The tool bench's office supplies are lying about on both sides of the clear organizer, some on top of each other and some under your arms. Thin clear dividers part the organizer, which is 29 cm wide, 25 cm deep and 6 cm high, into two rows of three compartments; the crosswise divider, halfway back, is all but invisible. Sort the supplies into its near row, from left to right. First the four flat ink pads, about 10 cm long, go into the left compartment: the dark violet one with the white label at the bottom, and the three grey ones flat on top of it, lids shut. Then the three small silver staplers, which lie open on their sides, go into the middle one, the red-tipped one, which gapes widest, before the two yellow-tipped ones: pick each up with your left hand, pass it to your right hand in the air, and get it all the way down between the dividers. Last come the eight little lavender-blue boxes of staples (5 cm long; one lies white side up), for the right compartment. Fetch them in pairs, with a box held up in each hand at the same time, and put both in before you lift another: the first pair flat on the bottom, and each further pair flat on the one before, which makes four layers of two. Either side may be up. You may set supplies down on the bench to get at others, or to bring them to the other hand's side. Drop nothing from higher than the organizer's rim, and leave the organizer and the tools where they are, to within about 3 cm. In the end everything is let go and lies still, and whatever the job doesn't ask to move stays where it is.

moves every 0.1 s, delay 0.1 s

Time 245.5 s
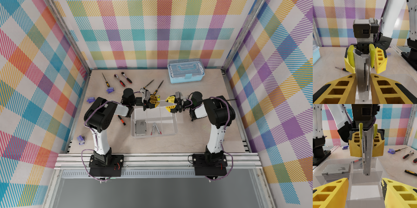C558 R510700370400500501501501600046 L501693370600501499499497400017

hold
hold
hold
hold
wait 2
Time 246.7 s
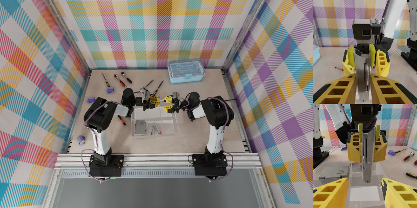C558 R503699369400499501501499600046 L501693370600501499499497400017

R478513505498500499500
R486513505497500499500
R490513505497501499500
R494512506497502499500
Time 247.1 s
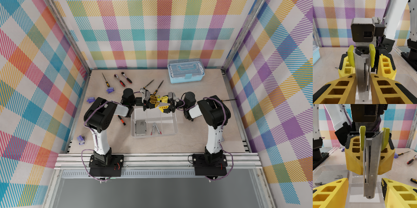C558 R499700369400499500500499600046 L501693370600501499499497400017

R495512506498502499500
R495512506498501499500
R495512505498501499500
R495509504
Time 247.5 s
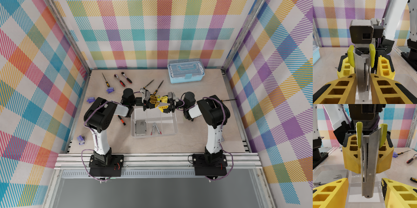C558 R499701370400499500500500600046 L501693370600501499499497400017

R497504502
R498500502
hold
hold
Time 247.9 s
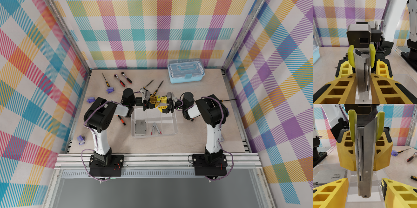C558 R498702371400500501501501600046 L501693370600501499499496400017

hold
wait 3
R500501499500500499460
R500501499500500499460
R500501499499500499482
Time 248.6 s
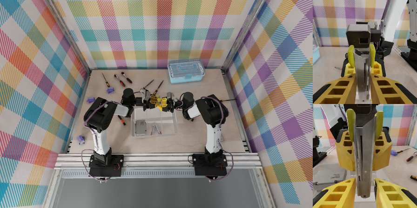C558 R498703371400500501501501600020 L501693370600501499499496400017

R500500500500500500491
R500500500500500500491
R500500500500500500491
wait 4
L500500500501500500522
L500500500501500500522
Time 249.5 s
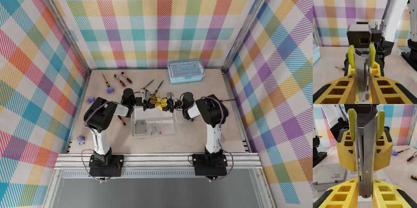C558 R498703371400500501501501600016 L501693370600501499499496400022

L500500500501500500516
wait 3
L500500498500501500500
L500500496501502500500
R500502500499500499490 L481506493498502502500
R501506500498500498490 L463513491495503504500
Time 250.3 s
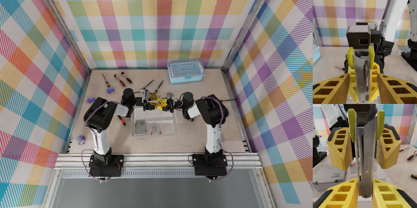C558 R498703371400500501501502600016 L501693370600501499499496400038

R517516500493508491490 L439525485490498511500
R533524499489515483490 L421534486486492517500
R536528486486525469490 L417531482488485528500
R534525476487532457490 L420528479490481536500
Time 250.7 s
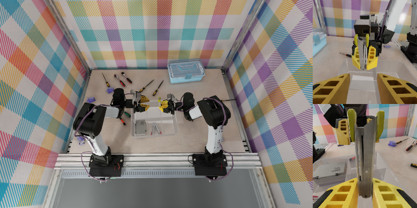C558 R503708370402514512514510599016 L480696369599514509511491401038

R525513472486536455490 L418527478489477542505
R520509470483537456490 L410521482491472547505
R523514470478539459490 L402516484490470549505
R527514472476541462490 L404516480487471547500
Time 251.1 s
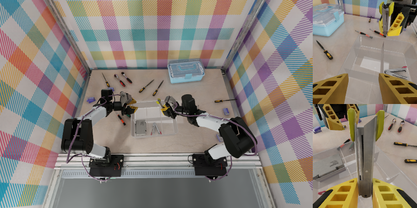C558 R504703361418544535542505591016 L463698367587540529534495406043

R524511472474542466490 L414522476481474542500
R521509470473542470490 L420526476478476537500
R516508469470542475490 L421527479476477533500
R511511468468542478490 L419524483477477531500
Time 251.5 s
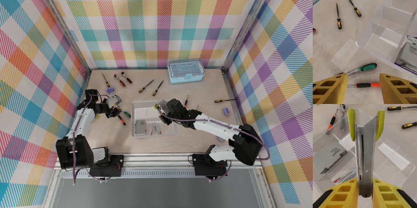C558 R502702350452577541571507570016 L434702364548576544563505422044

R504518465464542482490 L419523485478478528506
R498520461462541486490 L419525486477478526506
R494524463464539490490 L419527485476478524505
R490526466466536492490 L419525485476479523500
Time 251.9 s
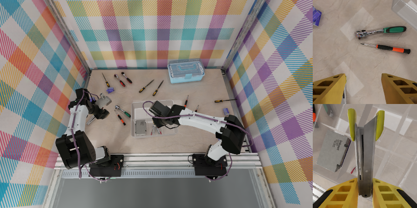C558 R496706342473592528589513543016 L413707362519591538576511436050

R492523475474526495490 L424523488478480519500
R494518484482518496490 L430522491480480515500
R500508489489511498490 L449517498486485509500
R502501492493507499490 L465514504491490504500
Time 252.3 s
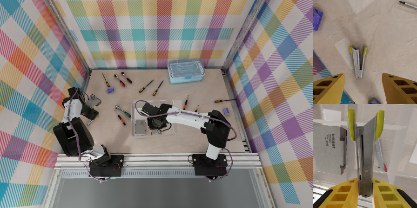C558 R492714338483598513597515518016 L392714360495598522585515450052

R503499492494504499490 L480508505495494502500
R503499492495503499490 L487504503497495501500
R503499492495503499490 L491503501497496500500
R504499492495502498490 L491503500498496500500
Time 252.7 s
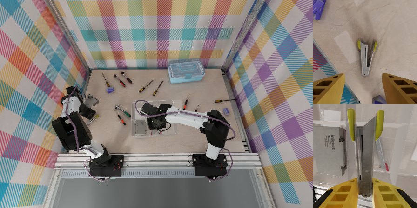C558 R491714337483598512598515514016 L388716361492598517587515453052

R503499493496502498490 L492503501498497500500
R502500495497501499490 L492504500497497499500
R502502497 L494503500498497499500
R502502499 L496502499
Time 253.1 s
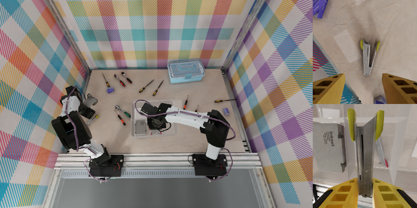C558 R492713336484598510598515513016 L386716362492598516588515454052

R502502500 L499501498
R501502500
R501502501
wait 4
R502511500499500498490 L501512500498505500500
R502521499499500497490 L501524501497509499500
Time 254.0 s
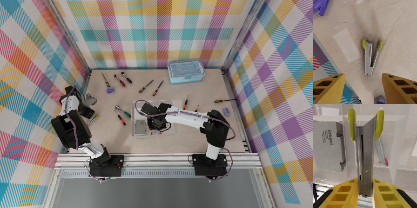C558 R492713336484598509598515512016 L385716362492598516589514456052

R503528498498499495490 L502536499494511498500
R503531497497500495490 L504543497491512497500
R499525500498500496490 L502538499492508497500
R496520502499500498490 L500530502493505498500
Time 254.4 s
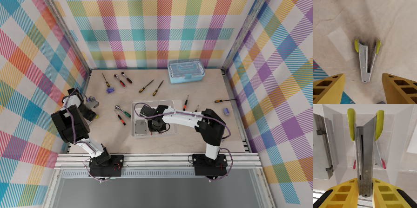C558 R494722335492600505599508512016 L386727361497600505586505449052

R493516503499500499490 L501523501494503498500
R491514504499500499490 L501519500494502497500
R493515503499500498490 L501512501497502498500
R494514503499500498490 L501506501
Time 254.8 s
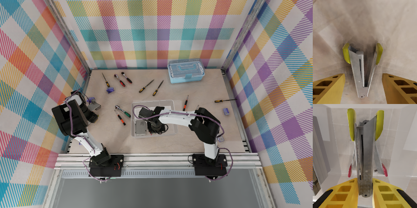C558 R494729335497600502599503512016 L386734361501600498586498449052

R496512502499500497490 L501502500
R498511501498499497490
R497506501
R498502500
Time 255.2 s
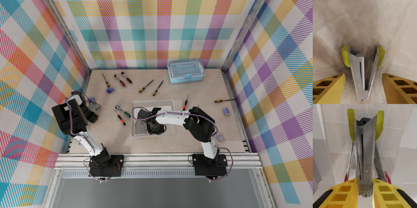C558 R494733335501600500599499512016 L386734360501600498586498449052

R498500501
hold
hold
hold
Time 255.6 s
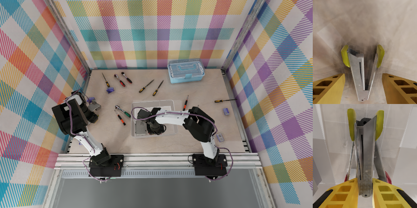C558 R494733335501600500599499512016 L386734360501600498585498448052

hold
hold
hold
hold
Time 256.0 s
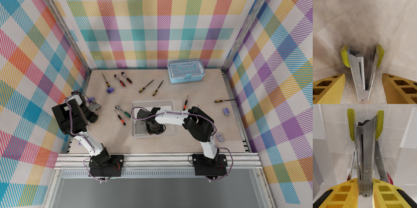C558 R493733335501600500599499512016 L386734361501600498585499447052

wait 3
R501500499500500499514 L501501499500500500460
R501500499500500499510 L501501499500500500460
R501500499500500499507 L502501499500500500476
L502501499499500500491
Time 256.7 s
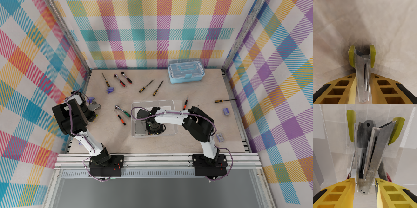C558 R493733335501600500599499512026 L385734361501600499585499447017

L501501498499499500492
L501500498500499500492
L501500498
R502500499 L502500498
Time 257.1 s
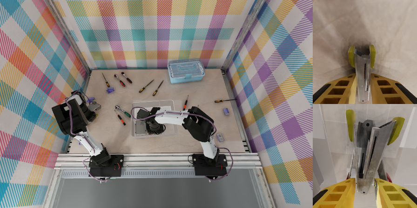C558 R493733335501600500599499512025 L385734361500600499585499447017

R503500499 L501501498
R507483497 L502501497
R512466495501500501500 L502501496498500499490
R512441502508496506500 L506484493500500499490
R507416512517491513500 L509467489501500499490
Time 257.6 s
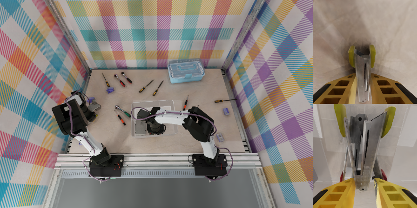C558 R495730334502600499599498513025 L385734361500600499585500447017

R509414527527481516500 L521443493510502497490
R512425540536473516500 L531422500519504494490
R517448543539468513505 L552426504524508487490
R520466543540466512505 L571439504523514480490
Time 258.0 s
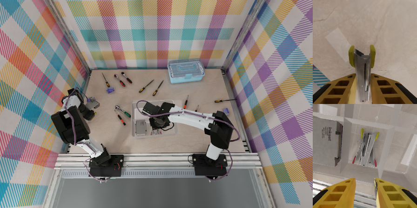C558 R499706338483596521593508536027 L390716360499599515584509447017

R514472541539464516506 L585458506521519475490
R506468537539462522500 L588465510521522472490
R500461535540461529500 L587465513522522470490
R494456531540459534500 L585462516522521469490
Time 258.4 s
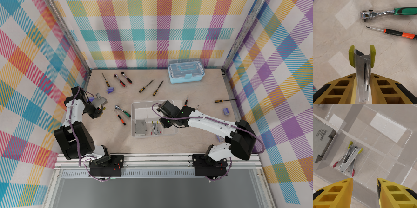C558 R509705345468588536578504562033 L410708361521594529576504435017

R490454529540458538506 L585459517522522469490
R486451526541457540506 L585457519523522468490
R485454524539457542505 L585458521523522467490
R486455520538457543500 L584460521522523466490
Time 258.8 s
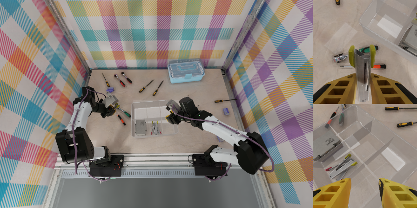C558 R514703354434565539555506583039 L434703362551580533559495420017

R487457519536459543500 L584458521523523465490
R490460515534460542500 L584456521523523464490
R490460513529463539506 L583457518522524463490
R492461512526466536506 L582455516522525462490
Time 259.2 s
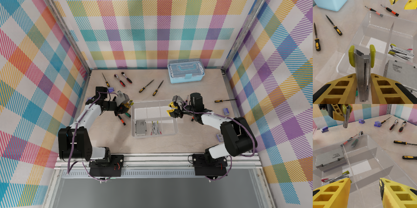C558 R513703364408531524527507596041 L459699366577557529539494408017

R492474512516474528500 L580454511521525461490
R493484515509482521500 L579452506520526461490
R497483508508488514500 L574453505518524463490
R501477499510493509500 L573455504517524465490
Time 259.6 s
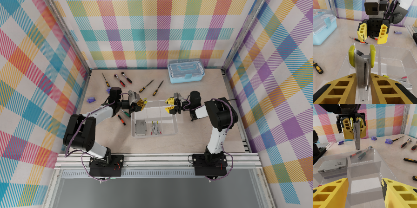C558 R510707371400508506507510599046 L481697368594529517519493402017

R503471496512496507500 L564472503511519473490
R503475497511497505500 L555488502505516480490
R503479498510498504500 L536483502506511486490
R503481499509498504500 L516468505510506489490
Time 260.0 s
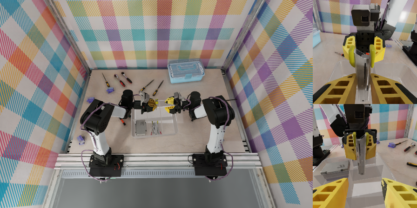C558 R510704370400503502503509600046 L499702368599511503504486401017

R503483499509499503500 L507460506514504490490
R502486500508500503500 L505466505513504492490
R501489500506500502500 L504472503511504493490
R500491500504500501500 L503475503510504494490
